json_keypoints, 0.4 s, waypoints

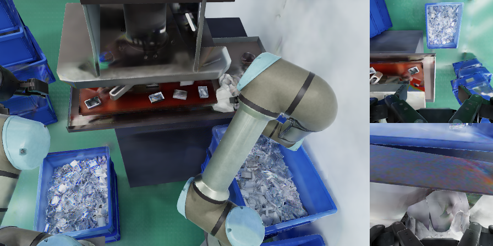R 629 -474 13, 64 9 -76, -14 99 0, 79. L 372 297 440, 47 -3 -88, 2 100 -2, 88. Camera -113 5 995, 53 -16 -83, -17 -98 8
{"right": {"points": [552.3, -484.4, 104.1, 636.1, -523.0, 12.7, 622.0, -424.5, 12.3]}, "left": {"points": [315.6, 299.9, 545.6, 373.2, 350.5, 438.8, 370.8, 243.0, 440.7]}}

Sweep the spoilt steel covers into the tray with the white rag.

{"right": {"points": [549.4, -482.7, 110.6, 629.2, -502.8, 17.9, 620.4, -441.2, 17.9]}}
